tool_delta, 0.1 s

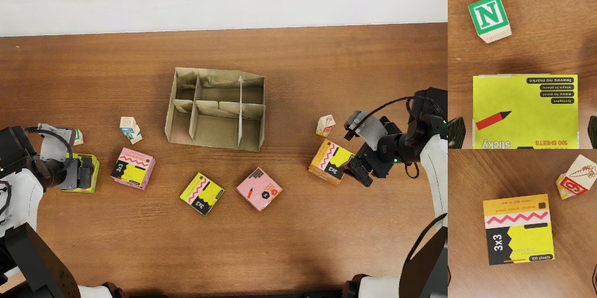R 299 768 294, -35 90 27, 63 2 78, 100. L -353 835 280, 4 90 43, 100 -1 -8, 93. Camera 899, 1 93 37, 100 -1 0

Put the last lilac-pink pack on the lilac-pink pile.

R500500500500500500499 L522511466503506503507
